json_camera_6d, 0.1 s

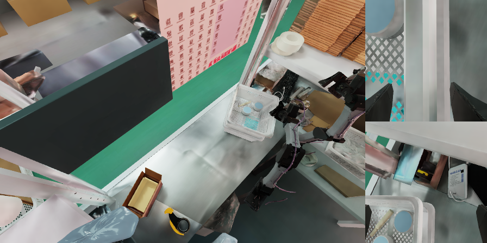R 868 -219 1004, 17 -59 79, 85 50 20, 87. L 688 -60 1259, 10 -39 91, 87 49 11, 47. Camera 1260, -1 -51 -86
{"right": {"position": [0.868, -0.219, 1.004], "rotation": [0.506, -0.634, -0.585, 0.846, 0.496, 0.195], "gripper": 0.087}, "left": {"position": [0.688, -0.060, 1.259], "rotation": [0.490, -0.780, -0.390, 0.866, 0.487, 0.114], "gripper": 0.047}}

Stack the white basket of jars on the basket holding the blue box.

{"right": {"position": [0.868, -0.219, 1.004], "rotation": [0.506, -0.632, -0.587, 0.846, 0.496, 0.195], "gripper": 0.087}, "left": {"position": [0.688, -0.058, 1.236], "rotation": [0.498, -0.775, -0.389, 0.862, 0.491, 0.126], "gripper": 0.048}}
